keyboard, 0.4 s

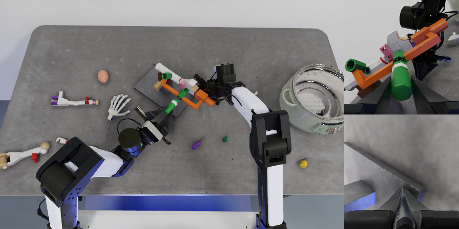R 102 906 534, -63 70 35, 60 72 -35, 0. L 1 785 389, 63 1 78, 64 56 -53, 23. Camera 928, 2 90 43, 100 -2 0

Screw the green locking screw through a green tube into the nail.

L> a4 s4 k1 l2 x23
